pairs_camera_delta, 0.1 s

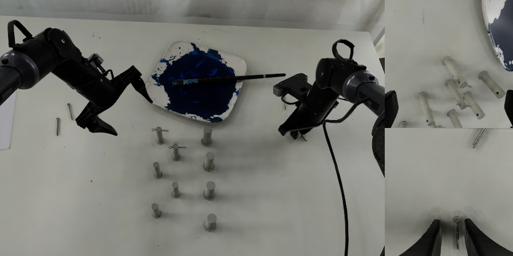R 269 7 805, -3 51 86, 86 -42 28, 22. L -139 -32 703, 47 45 76, 74 -67 -6, 99. Camera 716, 2 -49 -87

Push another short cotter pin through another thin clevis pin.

R: position x=+1 y=-16 z=-7 rotation rx=+2.4 ry=+0.7 rz=-0.3 grip=+1 | L: position x=-2 y=-2 z=-2 rotation rx=+0.1 ry=-0.1 rz=-0.2 grip=+1
